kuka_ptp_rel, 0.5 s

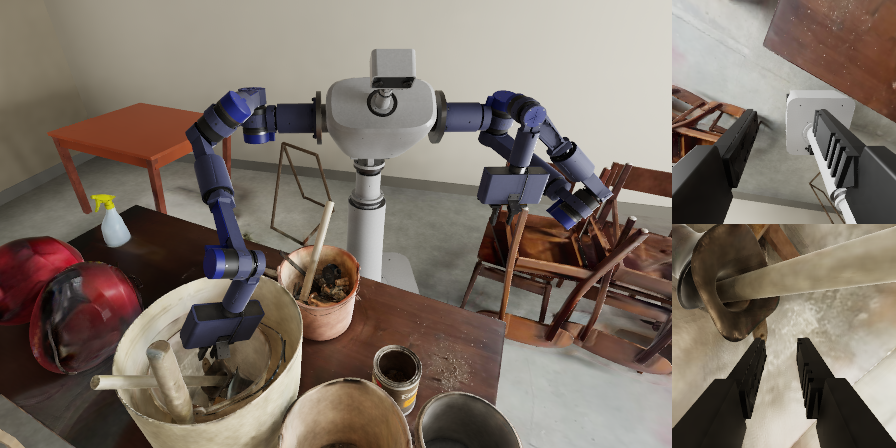R joints 53 89 -52 -37 111 79 0, 789 -439 164, 5 -48 -88, 49 -75 43, 20. L joints -33 70 -42 -112 -92 129 -88, 500 299 316, 0 0 -100, 0 -100 0, 35. Base. Camera 1304 -164 862, -83 2 -56, 2 100 0

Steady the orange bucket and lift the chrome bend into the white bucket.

R: PTP_REL {A1 11.74, A2 -2.68, A3 3.67, A4 -9.46, A5 3.49, A6 1.54, A7 -7.87}
R: GRIP(43.8)
L: GRIP(34.3)
